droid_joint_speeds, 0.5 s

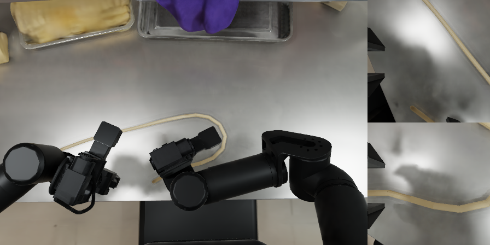R joints -47 -9 98 -113 -135 -77 -89, 226 73 51, -7 8 -99, -88 -47 2, 49. L joints -2 70 -24 -137 142 61 85, 190 240 127, 1 1 -100, -39 -92 -1, 31. Camera 193 2 917, 18 4 -98, 0 -100 -4

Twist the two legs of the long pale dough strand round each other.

[-0.16, -0.04, -0.33, 0.44, -0.31, 0.23, 0.05, 0.53, -0.96, -0.61, -1.27, 0.32, -0.28, 0.61, 0.10, 0.72]
